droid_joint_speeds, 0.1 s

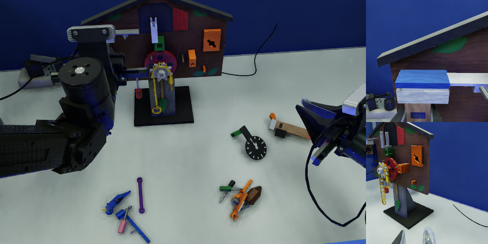R joints -11 95 21 85 -49 7, 368 -239 187, 77 63 9, 63 -77 0, 16. L joints -29 104 61 47 -28 3, 505 126 240, 100 0 0, 0 -100 0, 20. Camera -43 22 618, 68 -6 -73, -9 -100 0

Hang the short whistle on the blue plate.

[0.00, 0.00, 0.00, 0.00, 0.00, 0.00, 0.84, 0.01, 0.02, 0.01, 0.01, 0.01, 0.00, 1.00]
